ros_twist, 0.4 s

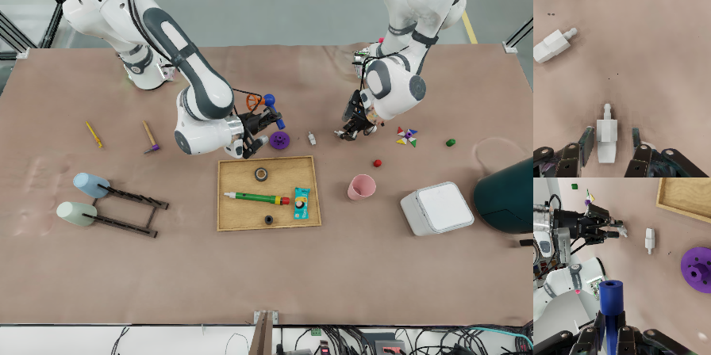R 339 45 194, -53 71 -47, 8 -51 -86, 14. L 299 331 21, -13 -31 -94, -92 40 0, 40. Camera 829 28 933, -34 -2 -94, 0 100 -2

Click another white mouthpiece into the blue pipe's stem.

right_twist: {linear: {x: 0.000, y: 0.000, z: 0.000}, angular: {x: 0.00, y: 0.00, z: 0.00}}
right_gripper: {position: 0.000}
left_twist: {linear: {x: -0.001, y: -0.002, z: 0.001}, angular: {x: 0.00, y: 0.00, z: 0.00}}
left_gripper: {position: 0.040}
